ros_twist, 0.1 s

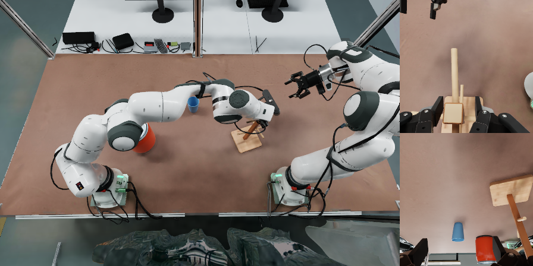R 469 -507 259, -6 73 -68, -100 -8 1, 89. L 263 -323 315, 19 -55 -81, -94 -33 0, 49. Camera -166 13 1167, 38 -1 -93, -1 -100 1

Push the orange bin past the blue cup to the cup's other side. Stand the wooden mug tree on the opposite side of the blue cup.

right_twist: {linear: {x: 0.000, y: 0.000, z: 0.000}, angular: {x: 0.00, y: 0.00, z: 0.00}}
right_gripper: {position: 0.089}
left_twist: {linear: {x: 0.000, y: 0.000, z: 0.000}, angular: {x: 0.00, y: 0.00, z: 0.00}}
left_gripper: {position: 0.049}
